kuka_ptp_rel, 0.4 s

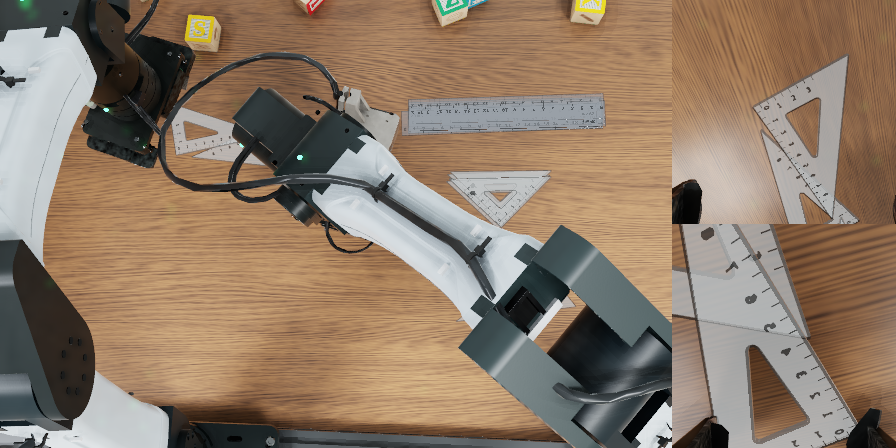R joints 52 128 93 -54 1 66, 266 78 13, 2 -1 -100, -26 -97 0, 56. L joints 4 108 80 -62 0 -68, 348 274 84, 0 -1 -100, 95 -31 0, 75. Camera 139 2 851, 13 11 -99, 3 -99 -11

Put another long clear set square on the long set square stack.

R: PTP_REL {A1 0.05, A2 -0.04, A3 -0.07, A4 0.00, A5 -0.04, A6 0.05}
R: GRIP(50.2)
L: GRIP(74.6)
